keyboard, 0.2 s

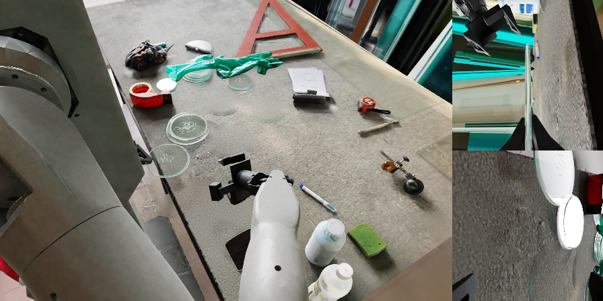R -2 691 498, -57 57 59, -17 -79 59, 89. L -257 748 600, 94 1 -34, -1 100 -1, 5. Camera 804, 0 76 65, 100 0 0

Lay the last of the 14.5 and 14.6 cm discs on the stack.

L> d2 r10 w23 k1 j2 x5
